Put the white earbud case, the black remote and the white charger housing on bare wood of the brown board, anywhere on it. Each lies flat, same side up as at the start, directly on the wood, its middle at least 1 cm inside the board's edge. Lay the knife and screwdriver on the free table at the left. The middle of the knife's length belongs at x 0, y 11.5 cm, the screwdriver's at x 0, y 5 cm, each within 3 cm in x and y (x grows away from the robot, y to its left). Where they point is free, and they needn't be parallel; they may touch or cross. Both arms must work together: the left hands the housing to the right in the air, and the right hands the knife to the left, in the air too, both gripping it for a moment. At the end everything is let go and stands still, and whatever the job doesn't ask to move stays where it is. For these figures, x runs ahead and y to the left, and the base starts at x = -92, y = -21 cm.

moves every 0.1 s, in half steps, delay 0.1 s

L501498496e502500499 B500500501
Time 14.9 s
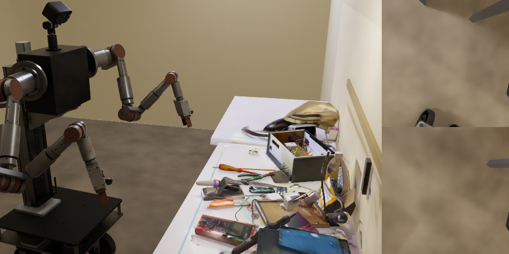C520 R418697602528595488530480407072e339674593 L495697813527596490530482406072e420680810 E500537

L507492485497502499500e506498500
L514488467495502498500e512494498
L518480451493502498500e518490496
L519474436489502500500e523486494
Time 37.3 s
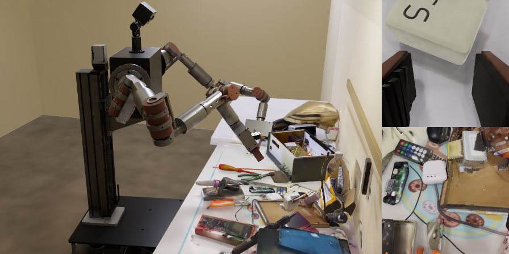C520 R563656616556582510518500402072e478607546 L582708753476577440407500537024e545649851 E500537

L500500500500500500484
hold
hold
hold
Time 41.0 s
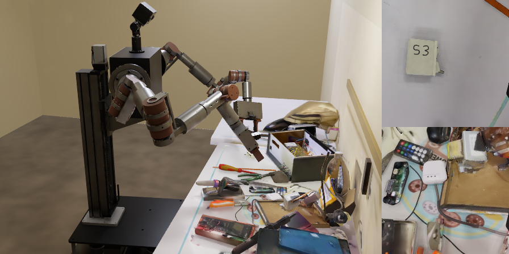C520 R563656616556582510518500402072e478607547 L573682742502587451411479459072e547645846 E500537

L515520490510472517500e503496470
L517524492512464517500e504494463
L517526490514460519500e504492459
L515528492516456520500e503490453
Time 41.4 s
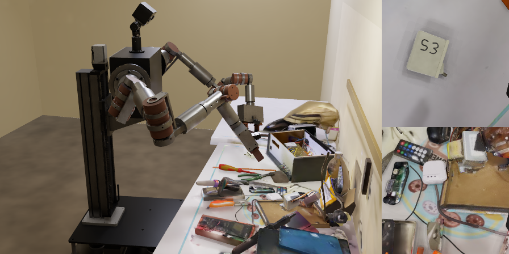C520 R563656617556582510518500402072e478607547 L576687740501591459429472435072e548644838 E500537

L515526490516452518500e502488449
L515526490518452518500e501488450
L513526494518450518500e498486446
L510520495518448514500e499486450
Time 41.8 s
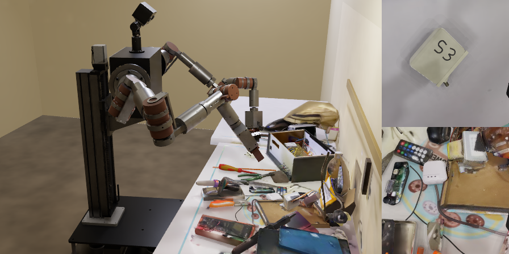C520 R563656617556582510518500402072e478607547 L579693739501596472464474410072e548641828 E500537

L508520497519448512500e496484448
L506518497519450510500e497482450
L502514500517454508500e495482454
L502508500517458506500e493484458
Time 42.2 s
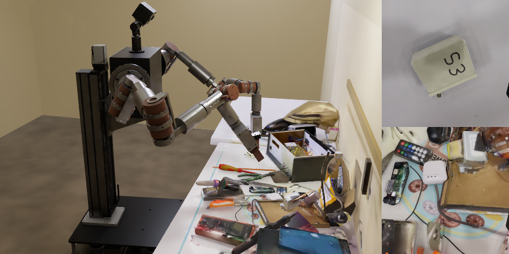C520 R563656617556582510518500402072e478607547 L581697739500599487503487401072e547638817 E500537

L502508502517462504500e494484460
L500504500512468501500e495488468
L498502502510474501500e496492478
L498502502508480501500e496492480
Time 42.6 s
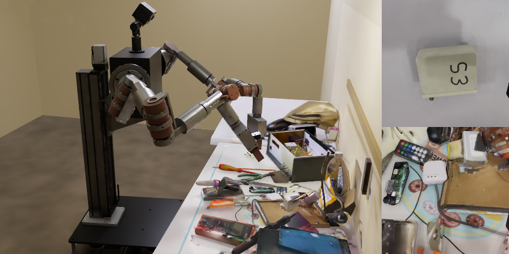C520 R563656617556582510518500402072e478607547 L581699740500600497526497404072e546635811 E500537

L500500500504488500500e499496490
Le500498498
hold
hold
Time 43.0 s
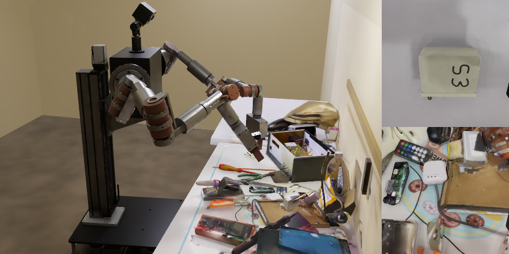C520 R563656617556582510518500402072e478607547 L581699740500600499533500406072e545634808 E500537

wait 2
L502522498e496508496
L506560495e489520489
L506566497e487522489
L500536500e493512495
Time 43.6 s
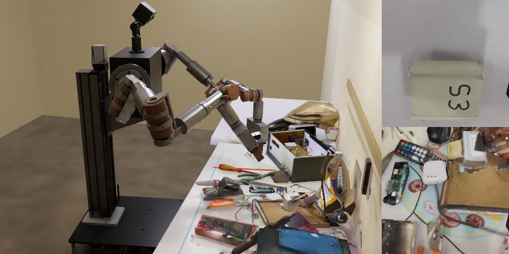C520 R563656617556582510518500402072e478607547 L582706740500600500534500406072e545636808 E500537

L498508500
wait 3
L500502500
L500502498500502500500
L500504500
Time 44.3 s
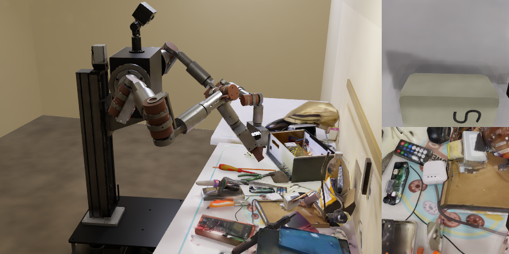C520 R563656617556582510518500402072e478607547 L582709740500600500534500406072e543638807 E500537

L500504500e489518495
L500504500e487520493
L496506496
L498504500
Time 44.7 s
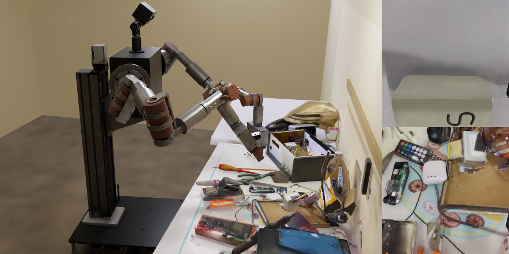C520 R563656617556582510518500402072e478607547 L582710739500600500533500406072e542639806 E500537

L500504500
L502506500
L500500500
L500500500
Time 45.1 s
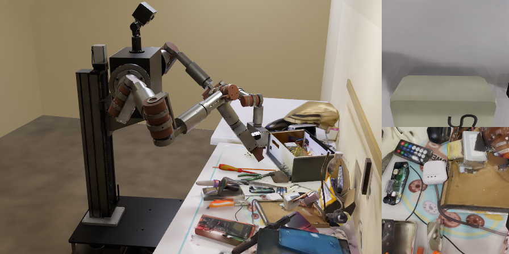C520 R563656617556582510518500402072e478607547 L582710739500600500533500406072e542639805 E500537

hold
L500498500
L498496500
hold
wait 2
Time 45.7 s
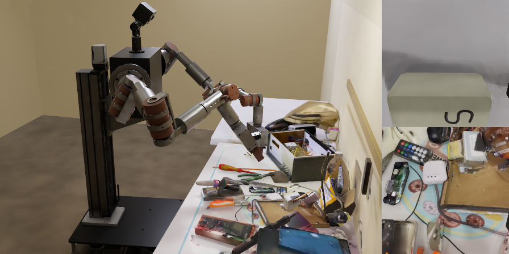C520 R563656617556582510518500402072e478607547 L582710739500600500533499406072e542639805 E500537

L500502500500500500460
L500502500500500500460
L500500500500500500460
L500500500500500500460
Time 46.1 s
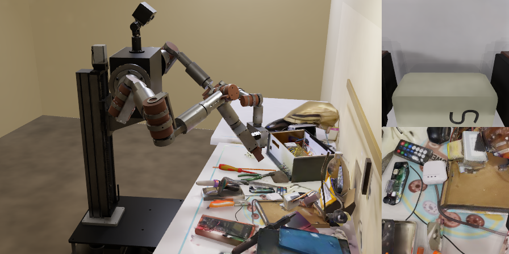C520 R563656617556582510518500402072e478607547 L582710739500600500533499406051e542640805 E500537

L500500500500500500460
hold
L500492500
L500484500
L502478500
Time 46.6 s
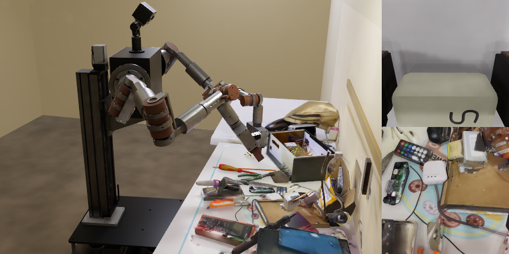C520 R563656617556582510518500402072e478607547 L581709739500600500533500405051e542639806 E500537

L502474500
L490468503500486500490
L481464506500470500490
L479464506500468500490
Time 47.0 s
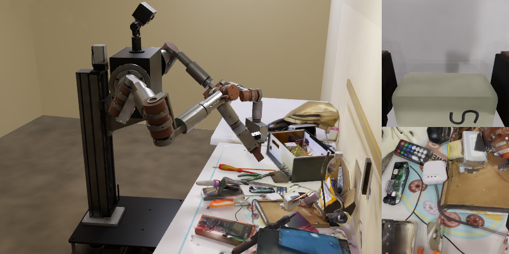C520 R563656617556582510518500402072e478607547 L579701739500600500543500410051e543639807 E500537

L479464506500470500490
L479464506498468500490
L479466506498468498490
L479464506500468500490
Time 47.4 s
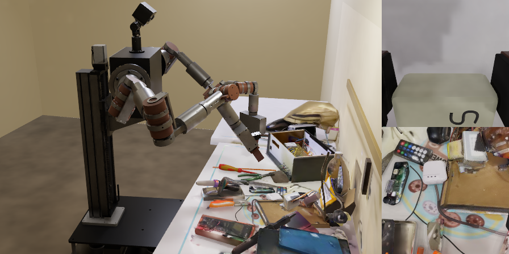C520 R563656617556582510518500402072e478607547 L575694741500600499562499421051e543640809 E500537

L479464506500470500490
L478464504500470500490
L478464504500468500490
L488480501498482500490
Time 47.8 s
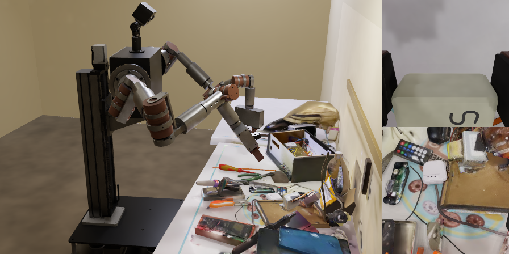C520 R563656617556582510518500402072e478607547 L571687743500600500579500439051e543641809 E500537

L498496500e505496508
L498500502e505494506
hold
hold
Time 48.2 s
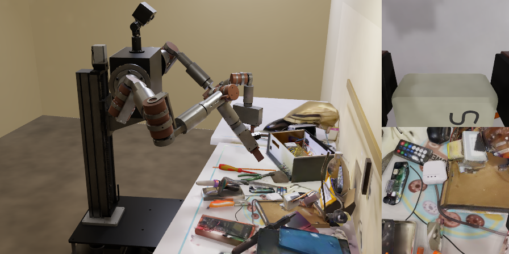C520 R563656617556582510518500402072e478607547 L569685743500600500582500443051e543641809 E500537

hold
R503504510502498500500e502502502
R512510537504492500500e521512512
R522518574508486501500e547522525
R530524611512480501500e569530541
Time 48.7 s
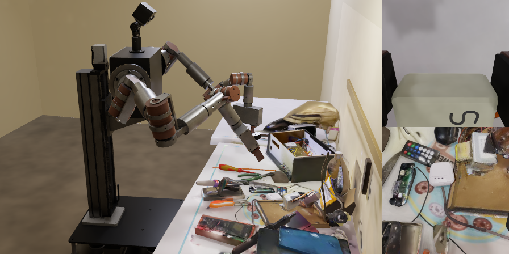C520 R564658622555582514521503402072e482609549 L569685743500600500582500443051e543641809 E500537

R532528645512474501500e587534559
R527530670510470501500e599532577
R517530687510466499500e603526591
R507528705508462497500e603518607
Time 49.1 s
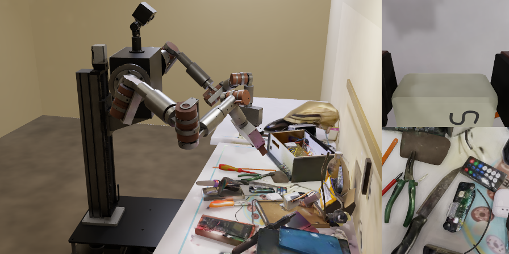C520 R571665659549580534543512411072e502615566 L569685743500600500582500443051e543641809 E500537

R493526706502460498500e600510622
R477524704499460494500e591500629
R467522691499462490500e575490629
R459520672495464491500e560484624
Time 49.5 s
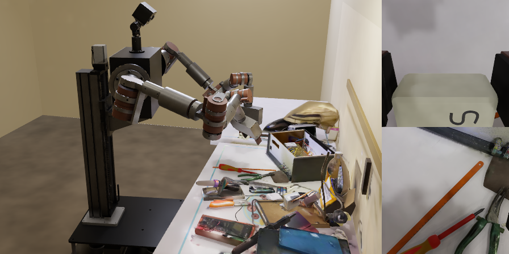C520 R568671701541578548567509427072e521616590 L569685743500600500582500443051e543641809 E500537

R458516646493468489500e547482616
R461514617495472489500e531482595
R469510586495480492500e520484572
R481506546498490496500e511490541
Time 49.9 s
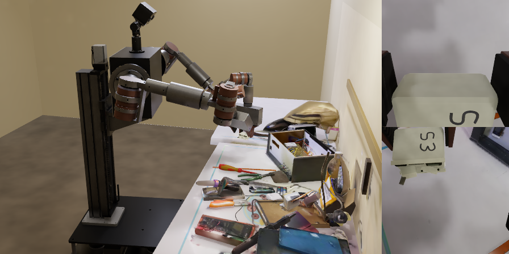C520 R561674725537577552580502440072e529613609 L569685743500600500582500443051e543641810 E500537

R492502517e503496514
hold
hold
hold
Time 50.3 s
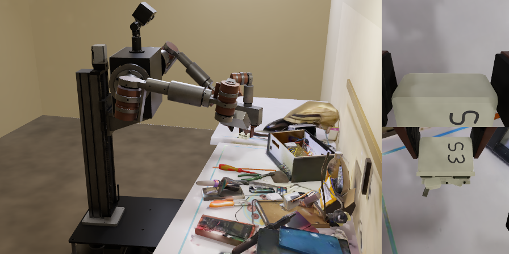C520 R559674730536577553582500443072e530612614 L569685744500600500582500443051e542641809 E500537

hold
L488482485
L474462469500498500490
L477462470
L486474481
L492482485e507476493
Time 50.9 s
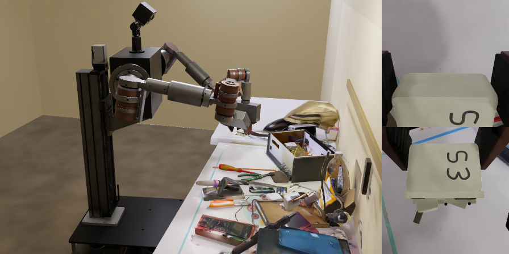C520 R559674730536577553582500443072e530612614 L565679739500600499583500444051e542638805 E500537

L495486488e510476497
L498492496
hold
hold
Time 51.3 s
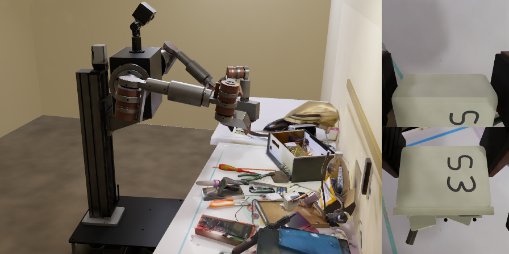C520 R559674730536577553582500443072e530612614 L564676737500600499583500444051e543635804 E500537

hold
R500500500500500500460
R502500500500500500460
R500500500500500500460
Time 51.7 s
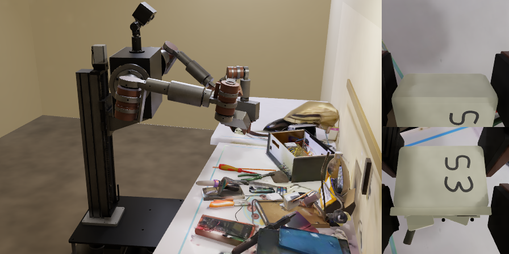C520 R559674730536577553582500443050e530612614 L564676737500600499583500444051e543635804 E500537

R500500500500500500460
R500500500500500500460
R500500500500500500460
hold
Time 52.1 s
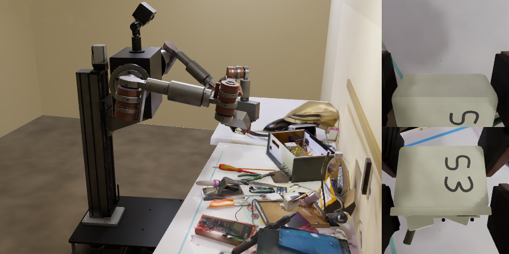C520 R559674730536577553583500444050e530612614 L564676737500600499583500444051e543635804 E500537

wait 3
L500500500500500500514
L500500500500500500512
L502500500500500500509
hold
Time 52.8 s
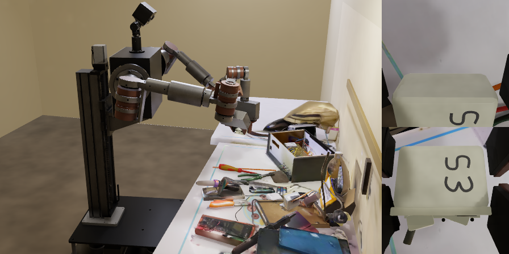C520 R559674730536577553583500444050e530612614 L564676737500600499583500444063e543635804 E500537

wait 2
L503474506
L505448512
L515452525500512498509
L520464540500522496509
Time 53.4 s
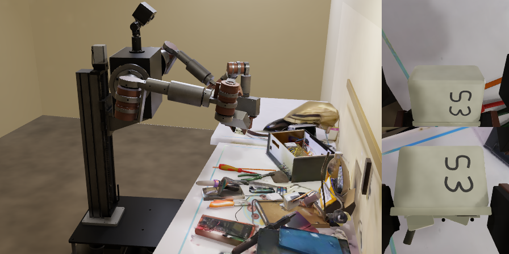C520 R559674730536577553582500443050e530612614 L565670739500600499581500442066e544632805 E500537

L521468546502524496500
L521470544502524496500
L521470544500524496500
L523468546500524496500
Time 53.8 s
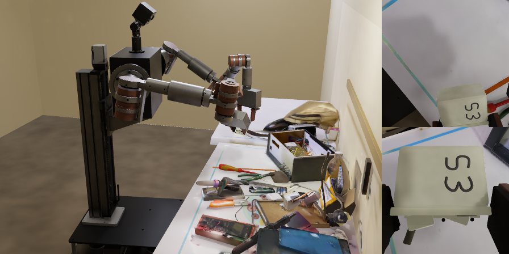C520 R559674729536577553582500443050e530612613 L569663748503600500569498428072e548629812 E500537

L513482525500514498500
L503496506
hold
hold
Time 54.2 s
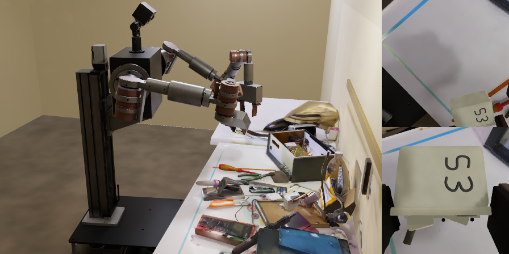C520 R559674729536577553582500443050e530612613 L572660753504600499563497423072e551627817 E500537

R507504489e499500492
R530508457500508500490e495498468
R557516409498518500490e485494437
R572522369498524500490e474492408
R582526328498530500490e460488386
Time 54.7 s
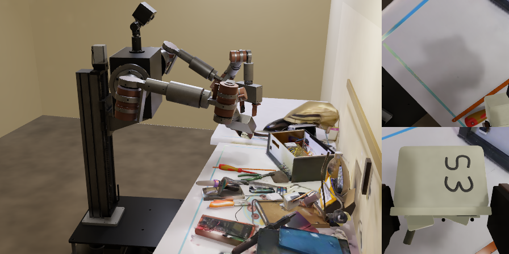C520 R568676716541577549577500437050e527611603 L572660753504600499563497423072e550627817 E500537

R583528296498536500490e444486371
R572526275498540502490e428482369
R558524256500542502490e411478367
R538520251500542500490e398478374
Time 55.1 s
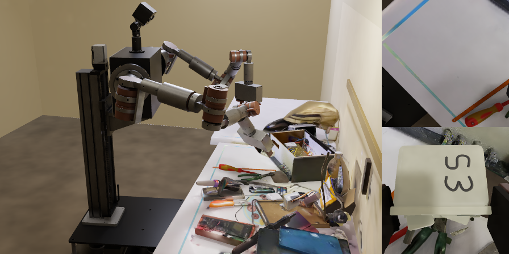C520 R584681672552577536558500418050e514608578 L572660753504600499563497423072e550627817 E500537

R516516255498542500490e392476389
R498512273498538498490e389476405
R483506301500534498490e395478423
R476504334500530500490e407480442
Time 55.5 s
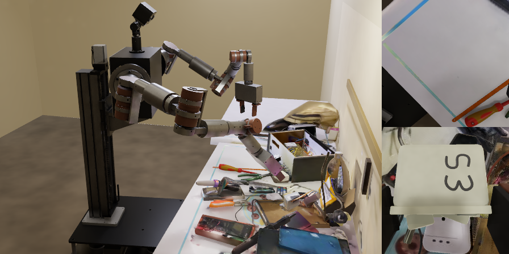C520 R586684623561577520532499405050e493603556 L572660753504600499563497423072e551627817 E500537

R477502378500522500490e429486461
R484500429500512500490e457492478
R493502475e483496492
R498500496
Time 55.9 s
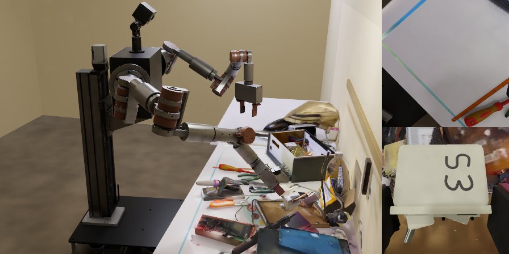C520 R582685600563577511518500402050e479600547 L572660752504600499563497422072e551627816 E500537

hold
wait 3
R500512500
R500522500
R498528500
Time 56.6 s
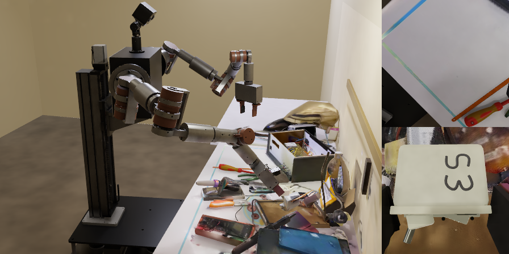C520 R582686601563577512519500402050e479601548 L572660752504600499563497422072e551627816 E500537

R498528500
R498526500
R498528500
R498528502500500498490
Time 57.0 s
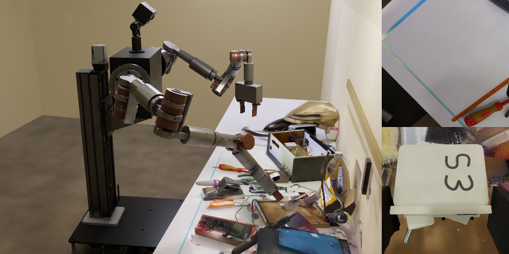C520 R581692601563577512519500402050e481603548 L572660752504600499563497422072e551627816 E500537

R498526502
R496528500
R500500500 B500500500
R500500500
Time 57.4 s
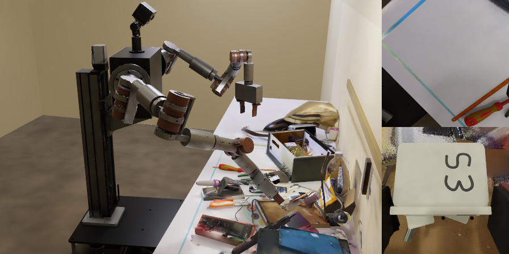C520 R582693601564576512519499402051e481604549 L572660752504600499563497422072e551627816 E500537

R500508500
hold
hold
hold
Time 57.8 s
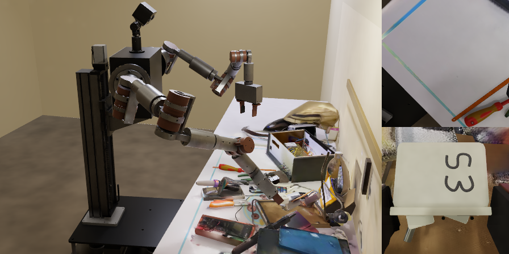C520 R582694601564576512519499402050e481603548 L572660752504600499563497422072e551627816 E500537

hold
R494500499500484500490
R486498502500468500490
R491508493502482500490
R498520496
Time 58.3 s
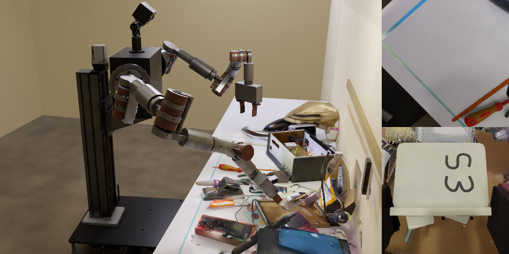C520 R580694602561576521532500405050e479603547 L572660752504600499563497422072e551627816 E500537

R500524498
R498522500
R498522500
R500522500
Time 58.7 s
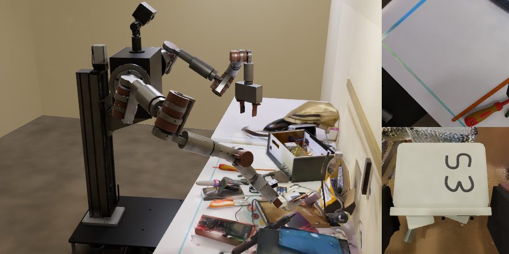C520 R580699601561576521533500405050e480604548 L572660752504600499563497422072e551627816 E500537

R500518500
R500514500
R498514500
R498512500
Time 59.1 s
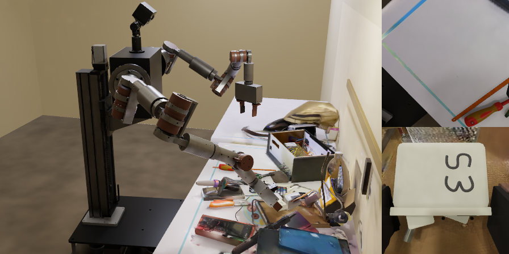C520 R580701601561576521533500405050e481605548 L572660752504600499563497422072e551627816 E500537

R500508500498500502514
R500502500500500500508
hold
hold
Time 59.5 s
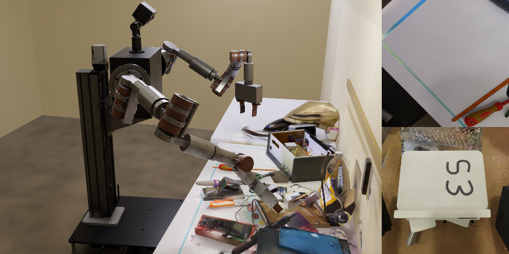C520 R580703602561576521533500406059e482605549 L572660752504600499563497422072e551627816 E500537

hold
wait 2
R500492500
R500486500
R502464500
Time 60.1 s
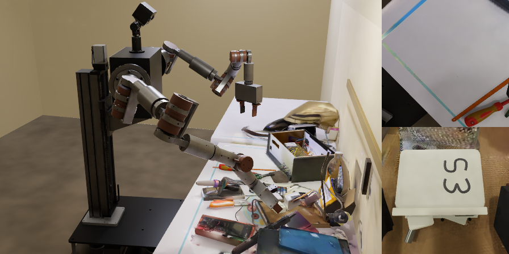C520 R580702601561576521532500405058e481604548 L572660752504600499563497422072e551627816 E500537

R500444500
R502438514499512512483
R501440530499522526483
R506434540499520526500
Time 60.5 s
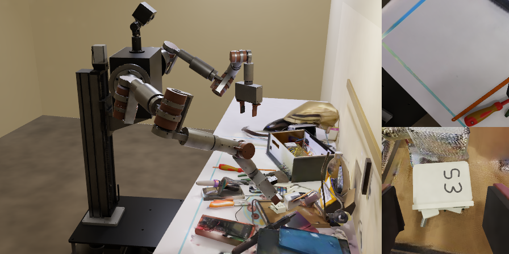C520 R578691603554583515523502403041e482601549 L572660752504600499563497422072e551627816 E500537

R505434542499520526500
R505460526500512514500
R505488511
hold
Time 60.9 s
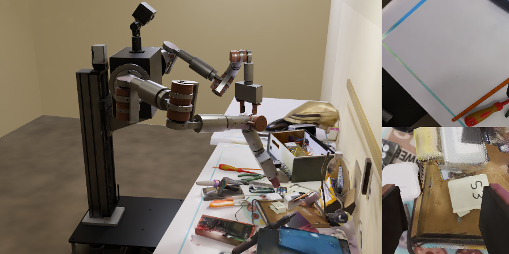C520 R580682609545589510514504401041e490598553 L572660753504600499563497423072e551627816 E500537

hold
hold
R507502507500502502500e511504507
R519510530499508508500e543512529
R533518563500514518500e581524562
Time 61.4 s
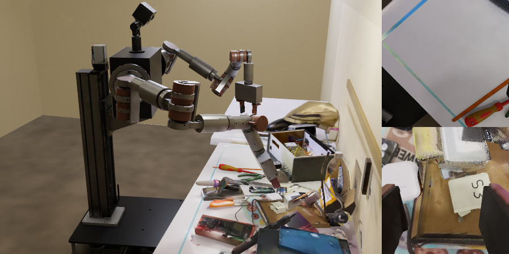C520 R580683610543590509512504401041e493599556 L572660752504600499563497422072e551627816 E500537

R534528603501520526500e607538593
R523534630501526530500e612550618
R500538655500526534500e608558639
R474538664500526536500e589560647
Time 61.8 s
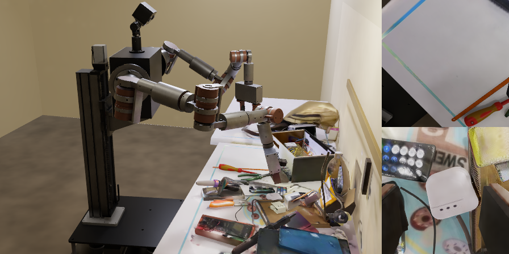C520 R585690635522598501489504401041e514608579 L572660752504600499563497422072e551627816 E500537

R455534656502524536500e566556637
R451524622501518528500e540544608
R465514580500508518500e522528570
R487506532501502508500e507510529
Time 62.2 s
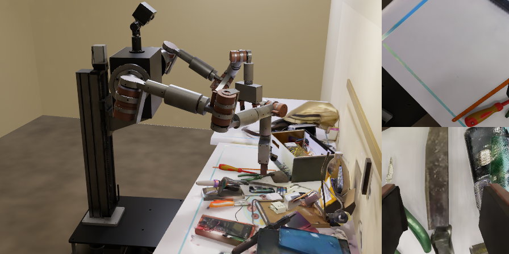C520 R577695662501600500476500403041e526617601 L572660753504600499563497423072e551627816 E500537

R499502506
hold
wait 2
R500528498e498514502
R499582494500496500500e492540505
